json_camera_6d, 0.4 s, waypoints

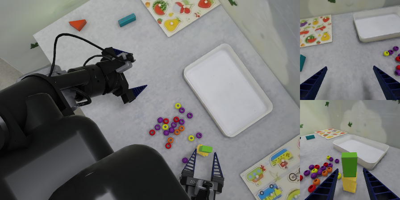R 164 158 1019, 18 -92 34, 98 18 -4, 56. L -38 -89 1044, 73 -24 64, 42 90 -13, 103. Camera 1114, 0 -18 -98
{"right": {"position": [0.164, 0.158, 1.019], "rotation": [0.029, -0.342, -0.939, 0.982, 0.183, -0.036], "gripper": 0.056}, "left": {"position": [-0.038, -0.089, 1.044], "rotation": [0.548, -0.360, -0.755, 0.415, 0.901, -0.128], "gripper": 0.103}}

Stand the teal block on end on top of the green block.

{"right": {"position": [0.154, 0.195, 1.000], "rotation": [0.033, -0.344, -0.938, 0.983, 0.182, -0.033], "gripper": 0.056}, "left": {"position": [-0.039, -0.088, 1.044], "rotation": [0.547, -0.360, -0.755, 0.416, 0.901, -0.128], "gripper": 0.103}}
